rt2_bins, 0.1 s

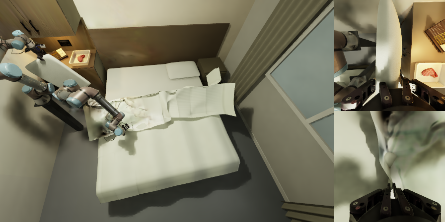R -480 -668 149, 46 -4 -89, 89 -7 46, 10. L 336 40 646, -1 -19 -98, 100 -8 0, 45. Camera -1200 -976 1695, 49 -15 -86, -22 -97 4

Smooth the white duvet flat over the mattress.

0 128 128 129 128 128 128 254 128 128 128 128 128 128 238
